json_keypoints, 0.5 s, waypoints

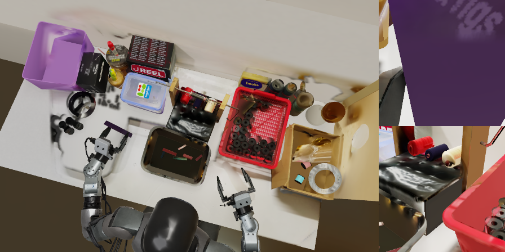R 238 -112 171, 78 63 -5, 63 -78 0, 81. L 253 320 111, 97 -12 -20, -12 -99 1, 62. Camera 150 0 1237, 18 7 -98, 34 -94 0
{"right": {"points": [145.0, -187.1, 177.1, 206.5, -72.5, 171.2, 270.1, -151.3, 171.0]}, "left": {"points": [136.2, 334.8, 135.5, 247.7, 279.5, 111.7, 257.9, 360.5, 110.8]}}

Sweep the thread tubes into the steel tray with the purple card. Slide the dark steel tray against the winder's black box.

{"right": {"points": [145.0, -187.1, 177.1, 206.4, -72.3, 171.3, 270.3, -151.5, 171.0]}, "left": {"points": [132.9, 355.3, 111.7, 244.8, 311.7, 79.6, 251.1, 376.5, 79.5]}}
